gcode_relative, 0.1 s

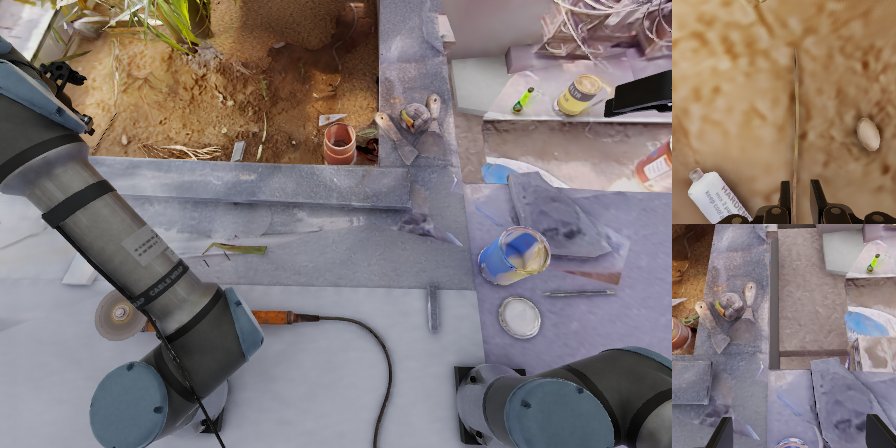R 374 -363 432, 48 2 -88, 0 -100 -2, 88. L 677 774 -35, 9 6 -99, -29 -95 -8, 17. Camera 76 2 767, 37 3 -93, 4 -100 -1

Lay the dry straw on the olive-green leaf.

T2 G91 G1 X1.4 Y0.5 Z-8.7 A0.1 B0.0 C-0.3 S16.8
